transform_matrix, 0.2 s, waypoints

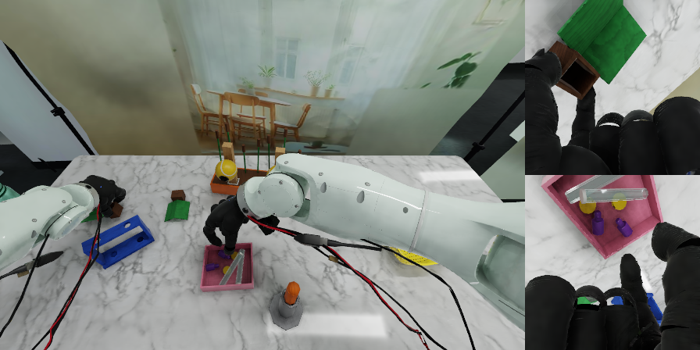R 390 80 116, -65 23 -72, -65 -65 38, 29, tips 2 -123 199, 0 -163 190, -10 -130 105, 7 -131 92, 23 -123 99. L 557 463 37, -5 21 -98, 99 16 -1, 32, tips -26 121 207, -32 170 191, -21 130 100, -12 126 85, 11 123 92. Camera 170 -11 611, 68 0 -74, 0 -100 0
right matrix: 0.383 -0.652 -0.655 0.390 -0.721 -0.654 0.229 0.080 -0.578 0.384 -0.720 0.116; gripper: 0.029; thumb: 0.002 -0.123 0.199; index: 0.000 -0.163 0.190; middle: -0.010 -0.130 0.105; ring: 0.007 -0.131 0.092; little: 0.023 -0.123 0.099
left matrix: -0.157 0.987 -0.046 0.557 0.964 0.163 0.210 0.463 0.215 -0.011 -0.977 0.037; gripper: 0.032; thumb: -0.026 0.121 0.207; index: -0.032 0.170 0.191; middle: -0.021 0.130 0.100; ring: -0.012 0.126 0.085; little: 0.011 0.123 0.092

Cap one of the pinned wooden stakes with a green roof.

right matrix: 0.450 -0.671 -0.589 0.387 -0.696 -0.677 0.238 0.079 -0.559 0.303 -0.772 0.127; gripper: 0.033; thumb: 0.003 -0.124 0.199; index: 0.001 -0.162 0.190
left matrix: -0.158 0.987 -0.030 0.561 0.965 0.161 0.206 0.462 0.208 0.003 -0.978 0.067; gripper: 0.000; thumb: -0.026 0.122 0.207
